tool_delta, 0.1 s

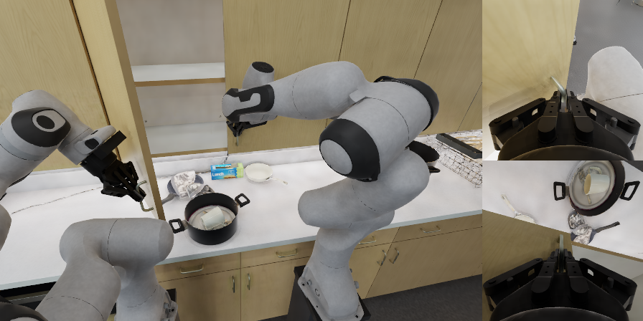R -15 444 926, -25 87 42, -87 0 -50, 8. L -286 443 530, 59 80 -6, -10 0 -99, 8. Camera 889, 0 53 85, 100 0 0

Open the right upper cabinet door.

R501498497500499499492 L500497498502501499492
